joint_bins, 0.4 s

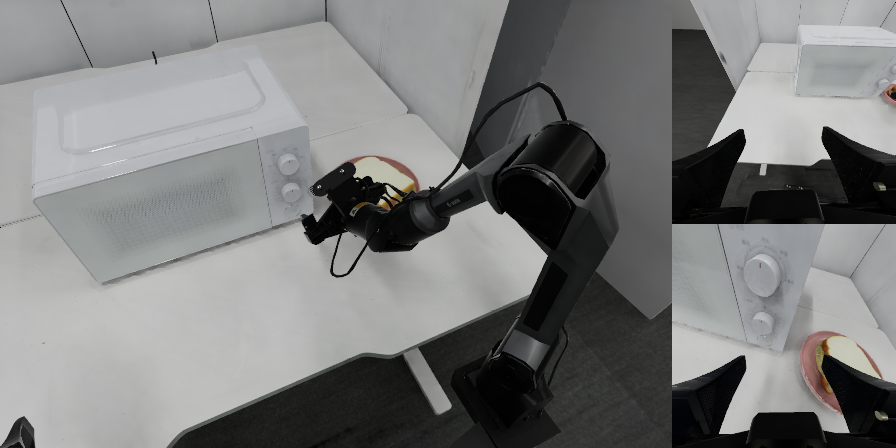R joints 26 97 -34 36 -31 -34, 391 -187 124, 83 10 -54, 22 -96 16, 100. L joints 2 0 -29 -1 63 -1, 109 312 266, 86 5 -51, 7 -100 2, 100. Camera -112 21 727, 58 -26 -77, -40 -92 0

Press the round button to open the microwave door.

120 167 101 116 119 133 255 128 128 128 128 128 128 255
